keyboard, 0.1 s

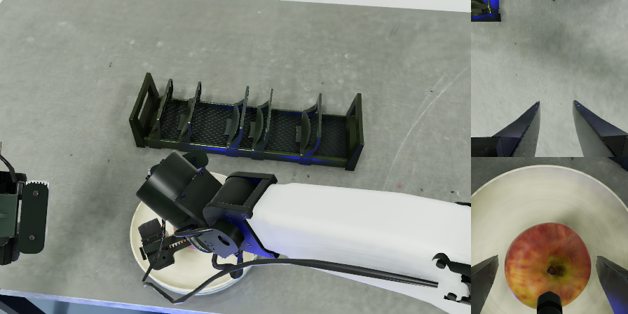R -53 554 276, -20 87 44, 91 -1 42, 88. L -271 481 259, 5 84 54, -6 54 -84, 28. Camera 623, 0 81 58, 100 0 0

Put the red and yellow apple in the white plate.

R> d9 r19 s10
